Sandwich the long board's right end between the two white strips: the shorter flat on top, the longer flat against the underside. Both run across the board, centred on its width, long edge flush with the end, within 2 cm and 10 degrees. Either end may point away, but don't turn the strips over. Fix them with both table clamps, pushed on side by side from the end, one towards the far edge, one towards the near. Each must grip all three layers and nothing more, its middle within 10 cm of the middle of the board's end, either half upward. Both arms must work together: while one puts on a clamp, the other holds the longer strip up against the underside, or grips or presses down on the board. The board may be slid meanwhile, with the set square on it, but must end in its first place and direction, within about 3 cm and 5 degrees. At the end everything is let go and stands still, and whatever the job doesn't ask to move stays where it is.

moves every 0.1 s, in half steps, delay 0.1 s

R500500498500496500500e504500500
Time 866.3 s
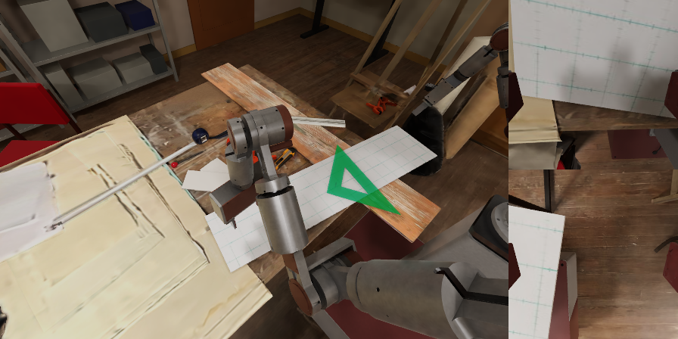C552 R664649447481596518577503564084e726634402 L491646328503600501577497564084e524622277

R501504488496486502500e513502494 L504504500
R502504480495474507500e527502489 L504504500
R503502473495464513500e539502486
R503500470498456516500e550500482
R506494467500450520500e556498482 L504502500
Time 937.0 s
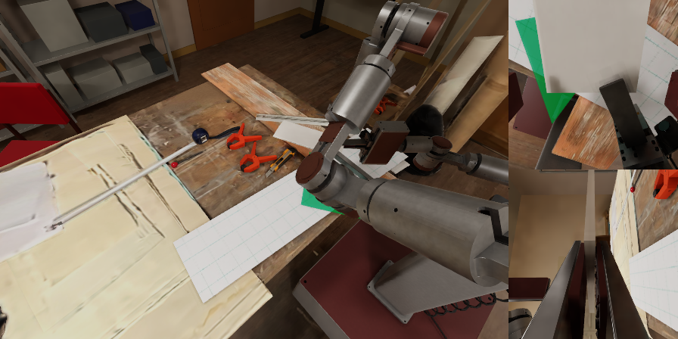C552 R567632383400500502500600499004e720638348 L560620380500600500541500591084e527587320

R577536502482512502497e558480425
R599544505480516502497e568470410
R616548509480520502497e573458401
R628552514480524500497e575448399
R633552515482526498497e572440405
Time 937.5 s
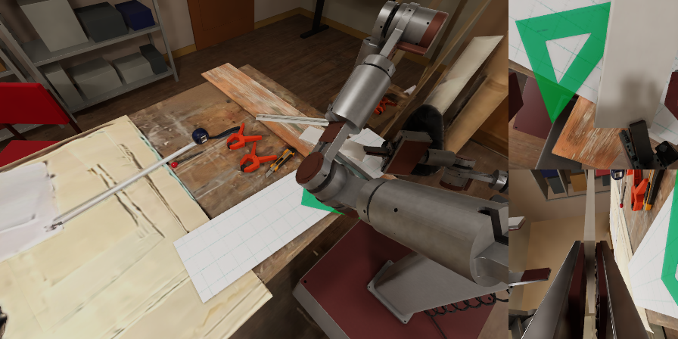C552 R593643385402500518497599484004e735631329 L560620380500600500541500591084e527587320

R631548516488526497497e563438416
R618542513489524495497e553442430
R596532509491518495497e540452447
R559518505496512496497e523470469
R522508502e509488487
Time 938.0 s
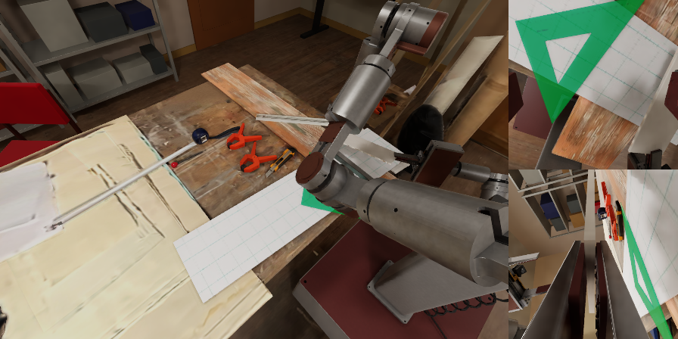C552 R620653389407505536497597477004e747619313 L560620380500600500541500591084e527587320

R504502500
hold
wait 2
R509506505504500500497e502500502
R532524519510504497497e504498502
R560542534516510496497e506494497
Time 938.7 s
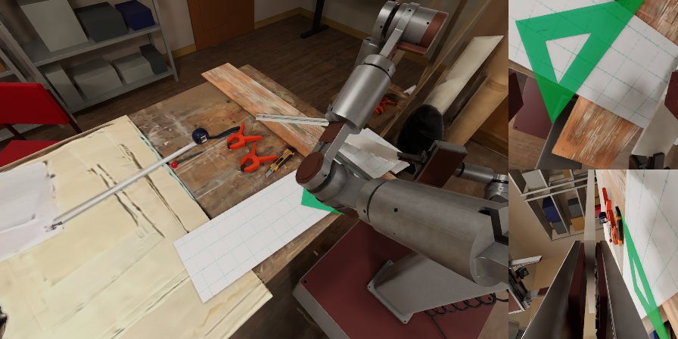C552 R623654390407504537497598481004e749617311 L560620380500600500541500591084e527587320

R584552545522516496497e506492495
R596550550523520493497e506492495
R589540542521520494497e506492495
R559524528514514496497e504496498
R523510511504506498497e502498500
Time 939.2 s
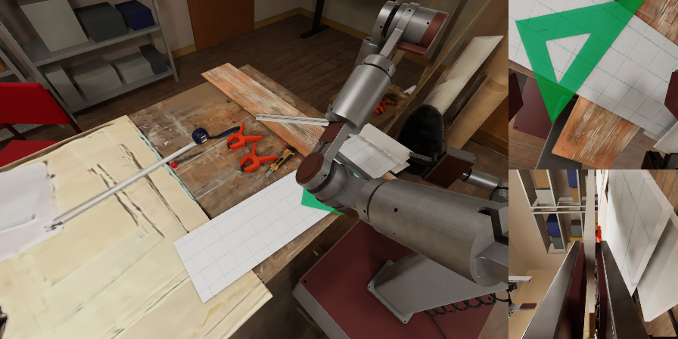C552 R644665401414501551501600499004e750616310 L560620380500600500541500591084e527587320

R504500502
hold
hold
hold
R497510494
R493520489
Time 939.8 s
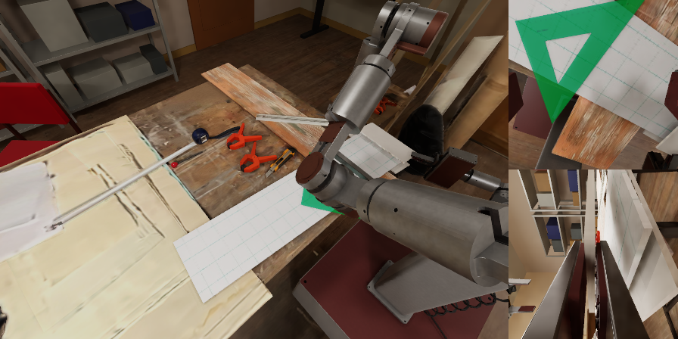C552 R645667400414501552502600500004e748616310 L560620380500600500541500591084e527587320

R490524487
R493514491e469502489
R496512498e471502489
R498514500
R500510500
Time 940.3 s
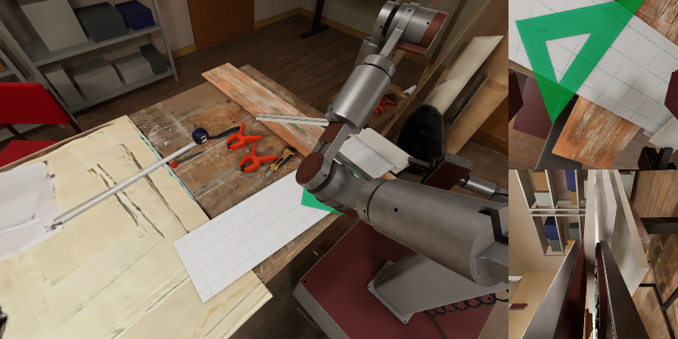C552 R643671399414501552501600500004e745616309 L560620380500600500541500591084e527587320

R500506500
R500502500500500500514
R500498500500500500507
R507498491
R514500480
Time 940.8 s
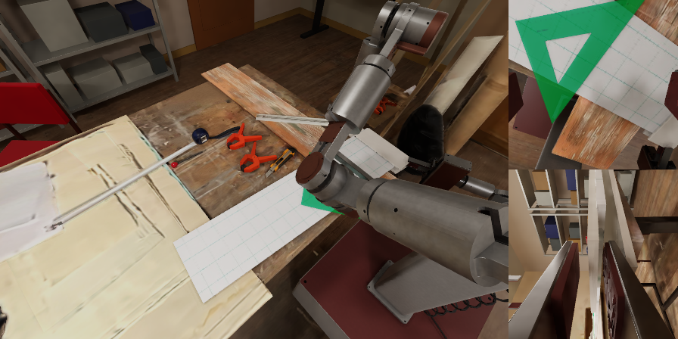C552 R644671397414501551502600500011e744616308 L560620380500600500541500591084e527587320

R515502476
R514500478
R498496482
R484494484
R478494484
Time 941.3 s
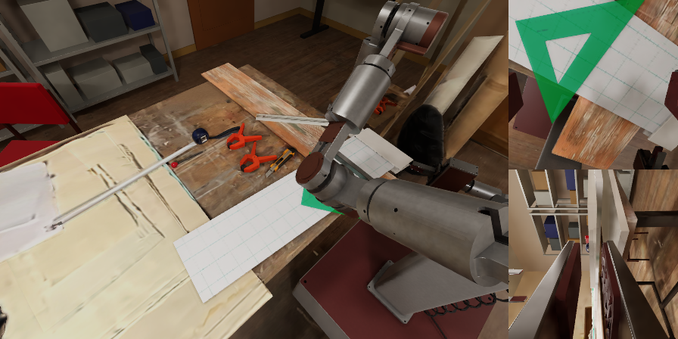C552 R645670393414501552501600500011e744614306 L560620380500600500541500591084e527587320

R476494485
R481494488
R485496506
R484500520
R490500515
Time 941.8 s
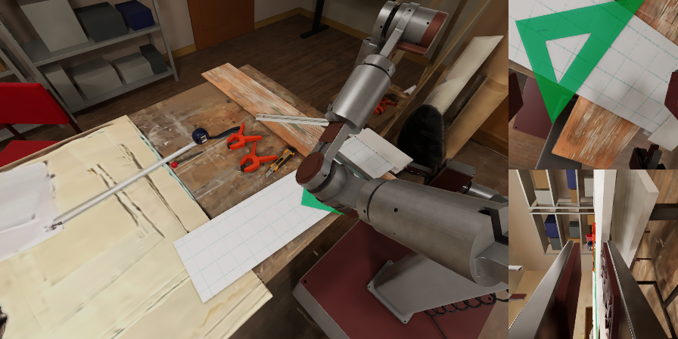C552 R640669393414501552501600500011e742614305 L560620380500600500541500591084e527587320

R493500511
R491500513
R493500509
hold
R502488498500500500540
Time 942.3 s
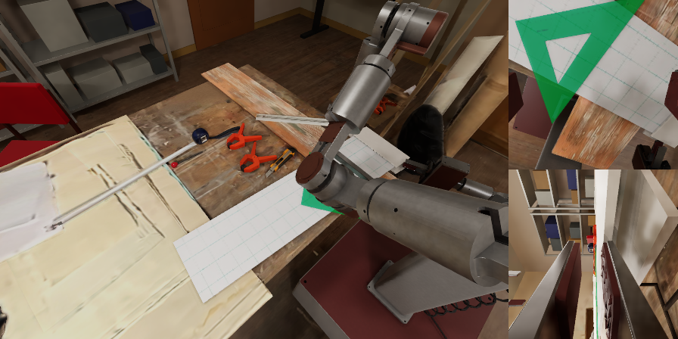C552 R638669395415501552501600500020e741614305 L560620380500600500541500591084e527587320

R505476493500500500540
R507474489500500500540
R507476489500500500534
R505474491500500500521
R503484494498500500505
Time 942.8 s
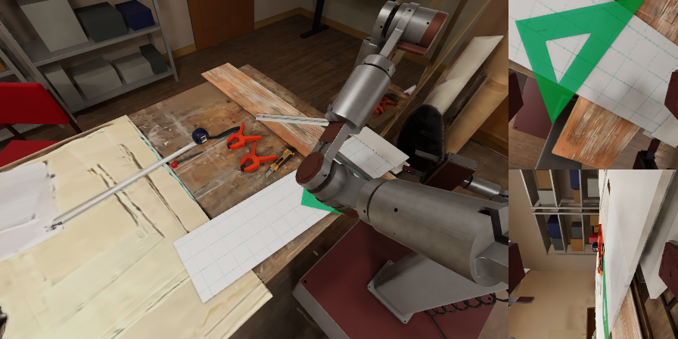C552 R639662393414500552501600501084e743612303 L560620380500600500541500591084e527587320

R502482496
R502476500
R502472500
R502472498
R502472498
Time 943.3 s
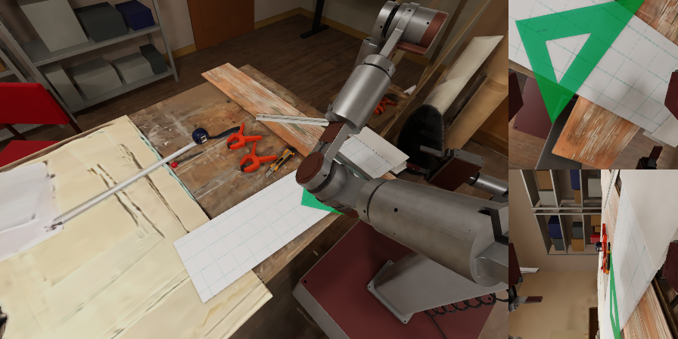C552 R640656392414500552501600500084e746609301 L560620380500600500541500591084e527587320

R502480498
R500480498e518494500
R500476498e520492500
R502472498
R502472500
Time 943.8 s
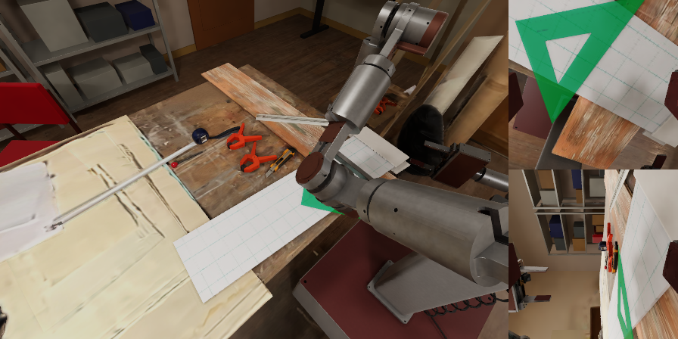C552 R640650392415500552501600500084e749606300 L560620380500600500541500591084e527587320

R502472498
R500478498
R500492500
hold
hold
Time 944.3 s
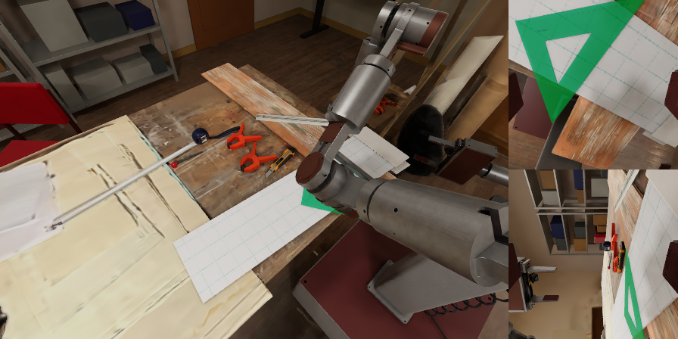C552 R640645392414500552501600500084e750604298 L560620380500600500541500591084e526588319

hold
L492508503502500502500e495506494
L467528514509498505500e486518481
L436554525515496508500e474534463
L405578531520496514500e464548446
L377590532523498522500e458556430
L358592524525502529500e457558418
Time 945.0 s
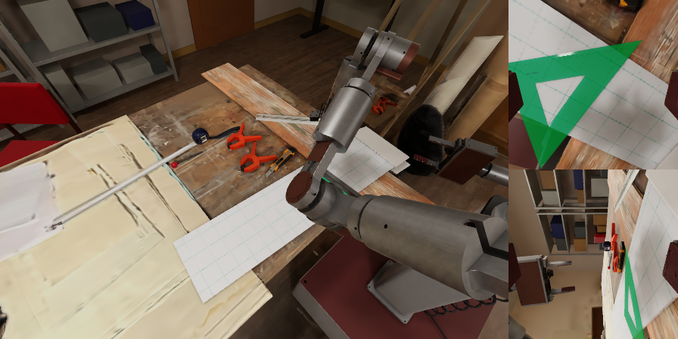C552 R640645392414500552501600500084e750604298 L540634388489598515541491591084e520596309

L346588511524508536500e455558406
L347580497521514542500e459554402
L356564488517518544500e463546404
L377550482511520541500e470538411
L403536479506520538500e477528422
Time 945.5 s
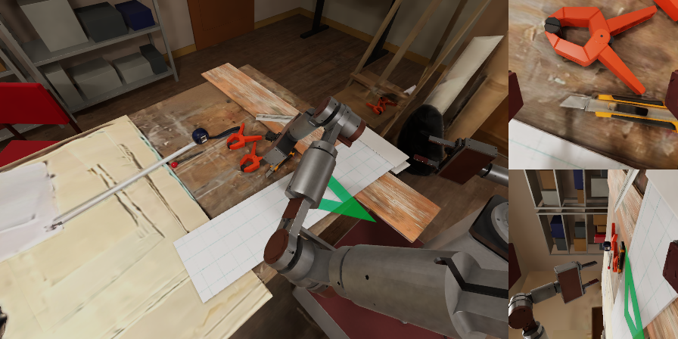C552 R640645392414500552501600500084e750604298 L503652388459584536557493582084e511608287

L432524481505518530500e483520439
L462512488502510518500e490510463
L485504494501504506500e496502486
hold
hold
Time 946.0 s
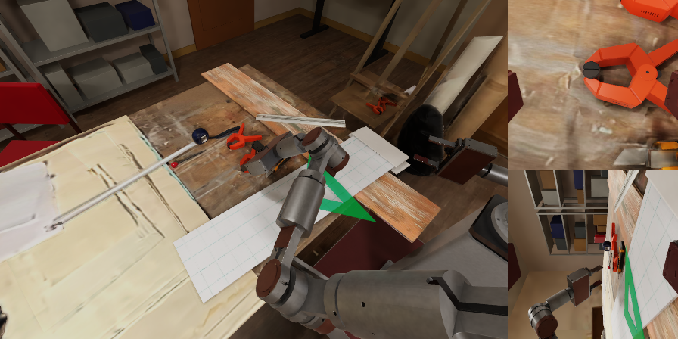C552 R640645392414500552501600500084e750604298 L494655386451576542564499577084e508612277

hold
hold
L492508505500502500460
L487518511500504500460
L483520512500504500473e530526499
L483520512500504500490e538532498
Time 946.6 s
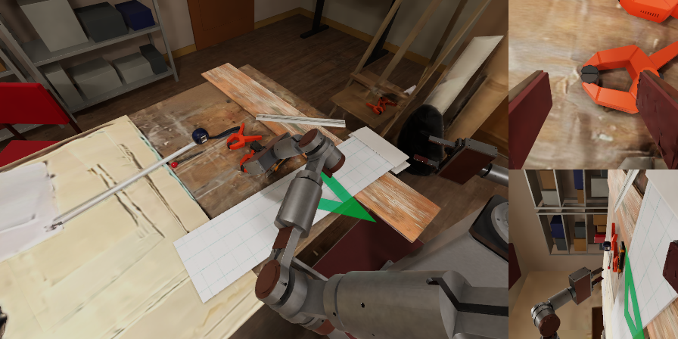C552 R640645392414500552501600500084e750604298 L490657387451576543566500575044e509612276

L489524511500502498495
L485520512500504500500
L485518514e518512502
L489514509e525518503
L497518508
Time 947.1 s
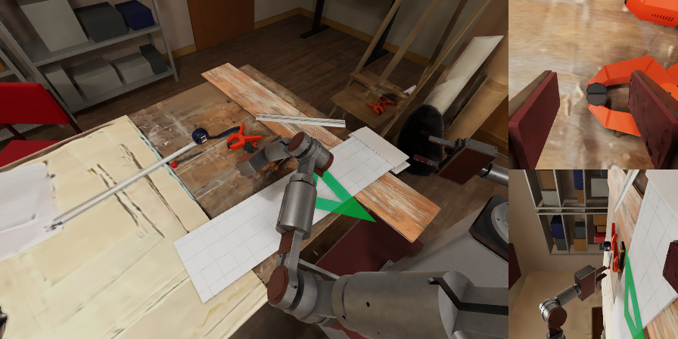C552 R640645392414500552501600500084e750604298 L487663390452576544568500573040e514617276

L493522507
L491524509
L491524509
L494522505e518512502
L498522500e522516498
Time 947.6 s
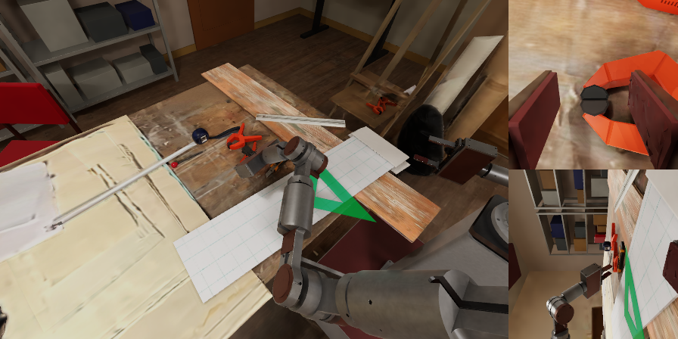C552 R640645392414500552501600500084e750604298 L485668392452576544568500573040e516618277

L504518500
L502512500
L500506502500502500460
L500502500500502500460
L500500500500500500479
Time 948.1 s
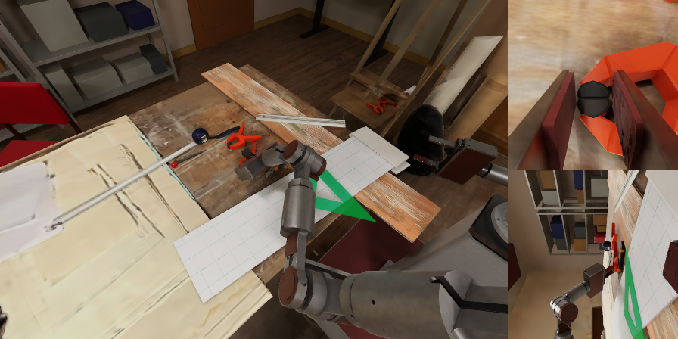C552 R640645392414500552501600500084e750604298 L485671392453576545569500573018e518620277

L500500500500500500482
L500500500500500500482
L500500500500500500482
L500488500
L500476500
L500478500
L500476500
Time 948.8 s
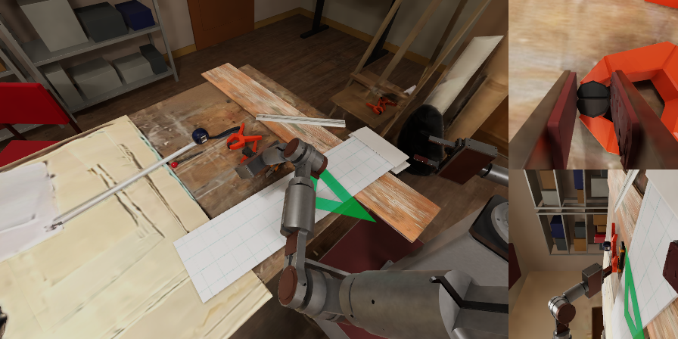C552 R640645392414500552501600500084e750604298 L486667392453576545569500573018e518619277

L500474500
L500472500
L500472500
L500470500
L498482500
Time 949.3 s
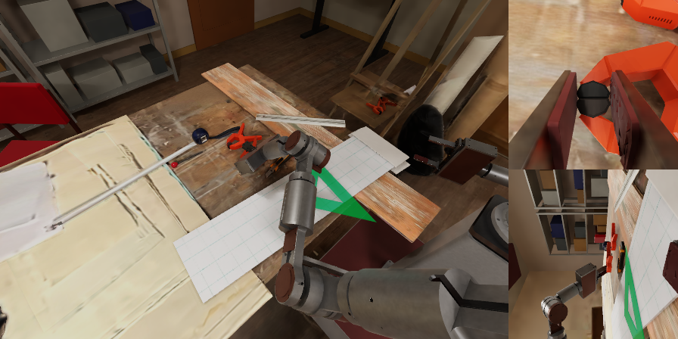C552 R640645392414500552501600500084e750604298 L486661392453576545569500573018e516618278

L498494500
L500500500e508506501
Le508506503
hold
hold
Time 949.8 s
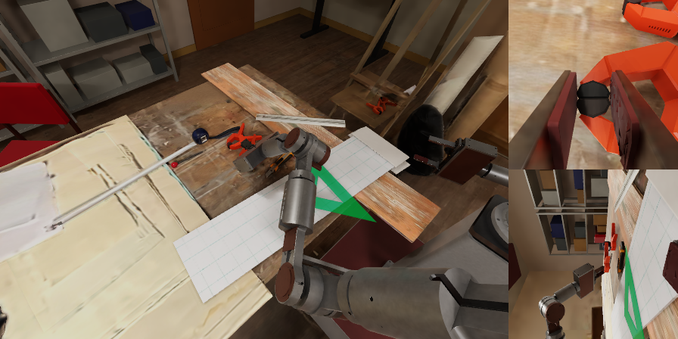C552 R640645392414500552501600500084e750604298 L485660392453576545569500573018e517618278

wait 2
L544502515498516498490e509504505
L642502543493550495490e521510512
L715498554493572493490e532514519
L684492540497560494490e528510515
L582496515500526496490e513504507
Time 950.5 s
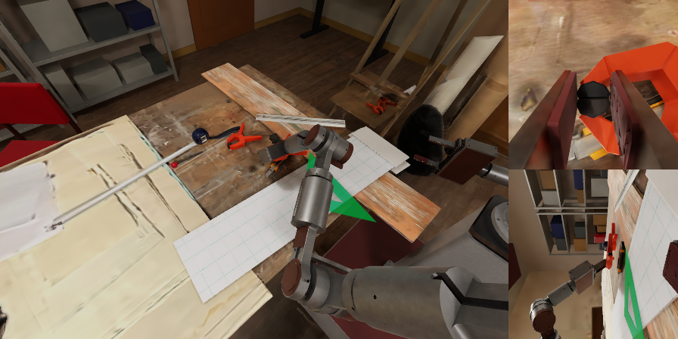C552 R640645392414500552501600500084e750604298 L520660401477580556592500539017e521620280

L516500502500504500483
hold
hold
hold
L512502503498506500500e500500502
